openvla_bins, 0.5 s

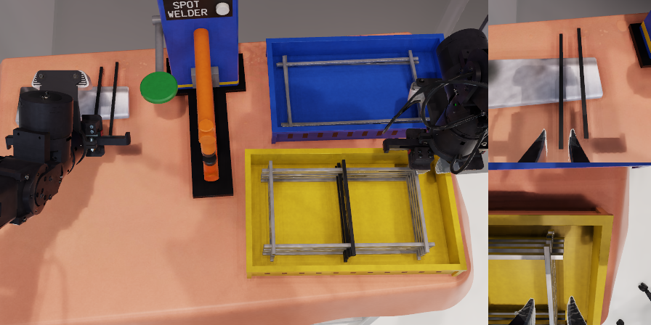R 267 10 843, -2 42 91, 100 1 2, 22. L -243 -56 890, 1 -35 94, 100 0 -1, 16. Camera 868, 1 -41 -91

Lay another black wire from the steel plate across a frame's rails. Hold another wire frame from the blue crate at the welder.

150 41 175 129 127 126 68 128 128 128 128 128 128 48
